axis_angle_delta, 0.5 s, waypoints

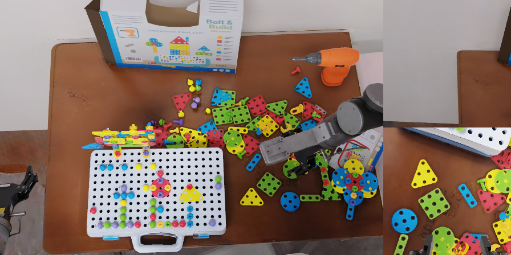R 307 -235 109, 10 29 -95, 99 -7 8, 57. L 466 329 168, 79 -18 -59, -24 -97 -2, 70. Camera 120 67 1089, 31 -12 -94, -36 -93 0

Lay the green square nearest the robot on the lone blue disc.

right position: -1.4 2.6 -0.3; rotation: -0.50 0.02 0.87 35.6; gripper: 5.6
